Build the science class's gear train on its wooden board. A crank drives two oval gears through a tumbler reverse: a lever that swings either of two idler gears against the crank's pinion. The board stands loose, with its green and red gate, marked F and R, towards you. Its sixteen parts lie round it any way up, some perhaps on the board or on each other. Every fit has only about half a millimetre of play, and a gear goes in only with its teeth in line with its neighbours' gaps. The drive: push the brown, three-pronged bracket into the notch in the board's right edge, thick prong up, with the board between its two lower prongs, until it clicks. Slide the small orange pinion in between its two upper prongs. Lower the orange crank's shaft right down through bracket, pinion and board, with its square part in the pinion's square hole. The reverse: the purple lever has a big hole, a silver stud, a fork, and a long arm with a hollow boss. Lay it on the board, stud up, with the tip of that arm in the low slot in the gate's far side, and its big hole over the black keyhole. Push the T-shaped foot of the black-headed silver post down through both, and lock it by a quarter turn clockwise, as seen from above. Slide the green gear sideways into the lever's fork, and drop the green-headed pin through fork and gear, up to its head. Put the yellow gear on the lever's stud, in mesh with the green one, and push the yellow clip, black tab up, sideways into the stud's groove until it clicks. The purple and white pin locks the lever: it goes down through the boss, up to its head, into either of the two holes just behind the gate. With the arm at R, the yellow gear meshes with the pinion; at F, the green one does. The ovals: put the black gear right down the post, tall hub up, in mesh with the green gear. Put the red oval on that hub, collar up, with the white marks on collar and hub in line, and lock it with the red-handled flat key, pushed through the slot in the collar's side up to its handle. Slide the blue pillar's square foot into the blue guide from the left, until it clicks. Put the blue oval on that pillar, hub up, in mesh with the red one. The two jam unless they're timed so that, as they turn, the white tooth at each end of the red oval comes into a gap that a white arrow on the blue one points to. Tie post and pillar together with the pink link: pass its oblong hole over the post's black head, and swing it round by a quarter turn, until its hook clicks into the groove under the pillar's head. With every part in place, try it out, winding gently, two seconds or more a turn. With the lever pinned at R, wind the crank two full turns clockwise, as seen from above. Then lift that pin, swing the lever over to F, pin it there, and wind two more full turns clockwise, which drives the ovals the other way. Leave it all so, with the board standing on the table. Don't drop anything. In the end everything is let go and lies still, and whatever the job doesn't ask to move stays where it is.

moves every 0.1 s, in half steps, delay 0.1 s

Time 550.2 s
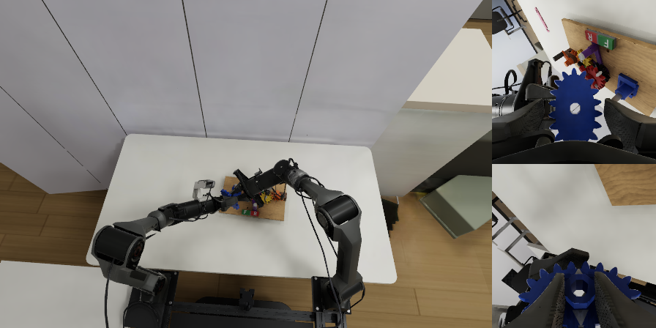C561 R486739348423562484559560446022 L486738346580544541443576530072

L476482486
L480484486
L482486489
L482486489
L483486491
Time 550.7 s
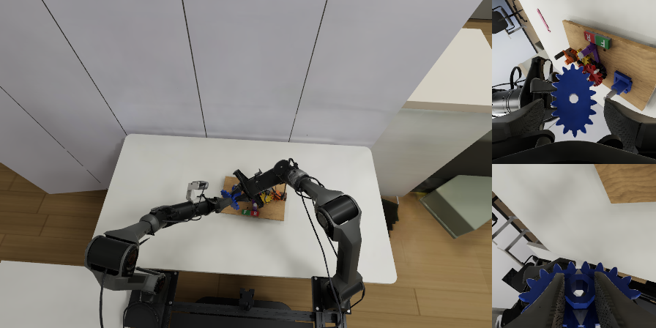C561 R486739347423561484559560446022 L482736344580544541443576530072

L486488489
L485488491500502502500
L487490492
L493492495
L496492497
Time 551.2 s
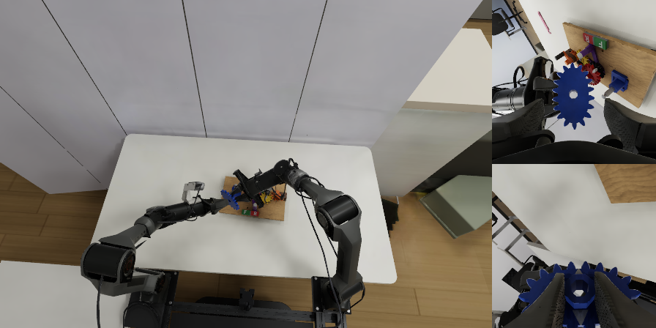C561 R486739347423561484559560446022 L479734342580545540443576530072

L498492500
L498492502
L498494502
L498494502
L498494502
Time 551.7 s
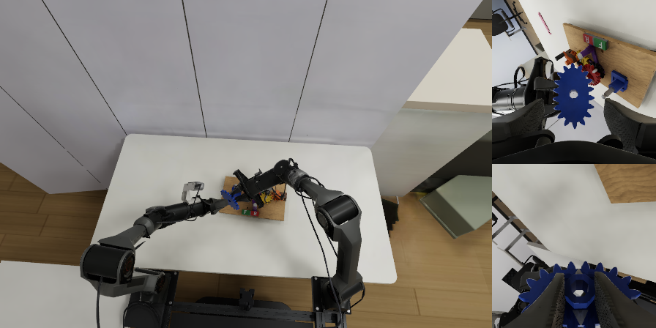C561 R486739347423561484559560446022 L479734342580545540443576530072

L500496502
hold
hold
hold
R511490504508500499490 L481488493504496501500
R523482510516502499490 L460480483510494504500
